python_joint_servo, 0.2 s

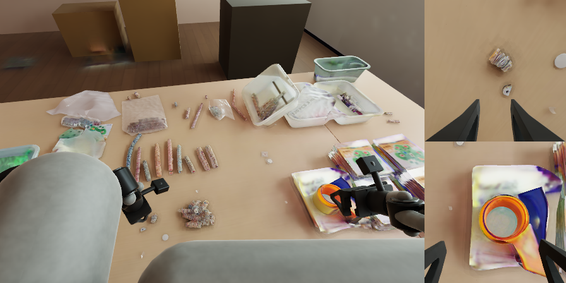R joints 49 44 47 -150 42 59 -15, 365 -331 175, 64 10 -76, 18 -98 1, 89. L joints 0 65 -30 -125 3 65 -34, 361 283 62, 5 -1 -100, -79 -61 -3, 31. Torso joints 704. Base. Camera 61 60 706, 70 -1 -72, -1 -100 0
right.servo_j([0.857, 0.765, 0.816, -2.610, 0.734, 1.034, -0.260])
right.gripper.move(0.089)
left.servo_j([-0.001, 1.140, -0.530, -2.173, 0.046, 1.133, -0.588])
left.gripper.move(0.031)
torso.move(0.704)
base.move(0.000, 0.000, 0.000)

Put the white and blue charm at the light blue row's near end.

left.servo_j([0.000, 1.144, -0.557, -2.161, 0.014, 1.100, -0.603])
left.gripper.move(0.032)
